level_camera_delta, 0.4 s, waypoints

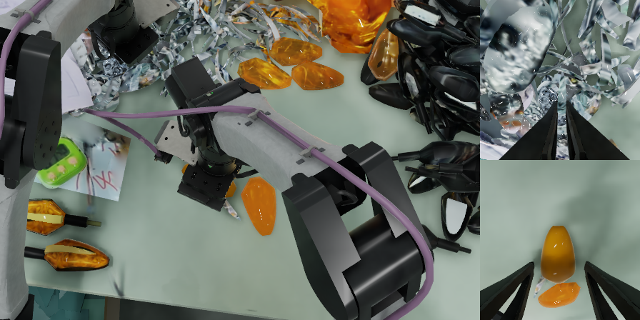R 35 820 278, 0 100 1, 41 -1 91, 70. L -110 807 487, 4 99 14, 73 6 -68, 10. Camera 839, 8 93 35, 100 -9 0

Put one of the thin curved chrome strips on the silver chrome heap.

R505511494498502498501 L500500500500500500490
